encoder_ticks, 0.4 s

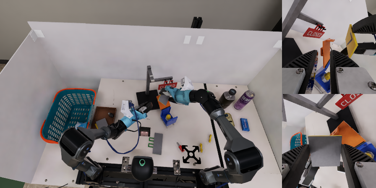R joints 17 84 -71 34 45 18, 357 -70 227, 46 56 -68, -8 -74 -67, 61. L joints -35 89 -25 12 -54 -49, 331 22 172, 73 -67 -9, -46 -58 67, 22. Camera -142 44 952, 57 2 -82, 6 -100 1
2238,2998,1239,2434,2564,2251,61,1647,3062,1759,2183,1432,1495,22

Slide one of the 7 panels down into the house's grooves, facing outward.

2241,2994,1234,2435,2565,2252,20,1647,3062,1759,2183,1432,1495,21
